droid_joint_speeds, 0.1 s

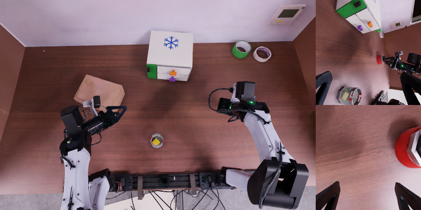R joints -9 81 53 -40 1 8, 310 -294 105, 36 -7 -93, -28 -96 -3, 75. L joints 17 58 34 -22 61 -28, 271 181 201, 59 -73 -34, -6 -46 88, 93. Camera 29 34 894, 36 -1 -93, -2 -100 0

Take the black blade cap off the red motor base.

[-0.22, 0.10, 0.10, -0.03, 0.01, -0.06, 0.19, 0.00, 0.00, 0.00, 0.00, 0.00, 0.00, 0.00]
